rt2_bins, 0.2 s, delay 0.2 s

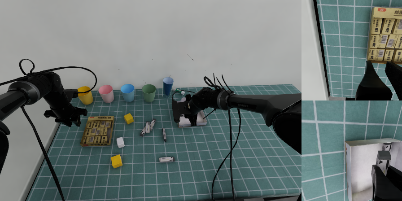R 415 -142 58, 36 0 -93, 93 6 36, 14. L 336 352 122, 0 1 -100, 4 -100 -1, 28. Camera 25 49 603, 66 -3 -75, -3 -100 1

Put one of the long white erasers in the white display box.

0 128 128 128 128 128 128 237 128 128 128 128 128 128 185
